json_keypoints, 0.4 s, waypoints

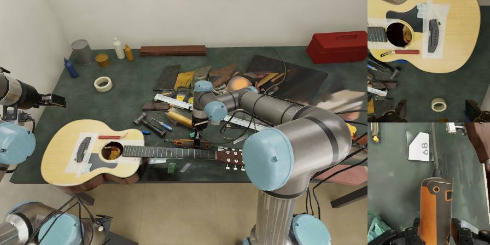R 408 -60 49, -37 7 -93, -91 17 37, 49. L 373 457 405, 46 0 -89, -1 100 0, 88. Camera -81 -16 954, 56 2 -83, 0 -100 -2
{"right": {"points": [451.5, -68.5, 160.5, 439.2, -65.9, 36.2, 375.9, -54.3, 62.1]}, "left": {"points": [317.5, 456.4, 511.7, 372.8, 510.5, 405.4, 373.4, 402.9, 405.4]}}

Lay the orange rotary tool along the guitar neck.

{"right": {"points": [452.2, -16.5, 152.6, 421.1, -19.6, 35.8, 394.4, -22.5, 46.6]}}
